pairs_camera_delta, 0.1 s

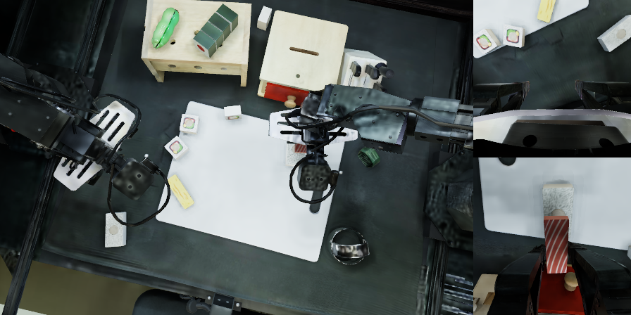R 133 -46 660, 1 13 99, -100 -5 2, 24. L -228 -13 607, -1 14 99, -60 79 -12, 63. Camera 721, 0 -14 -99

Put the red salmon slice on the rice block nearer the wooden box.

R: position x=-1 y=+1 z=-2 rotation rx=+0.1 ry=-0.4 rz=+0.2 grip=-11 | L: position x=+0 y=+0 z=+0 rotation rx=+0.0 ry=+0.0 rz=+0.1
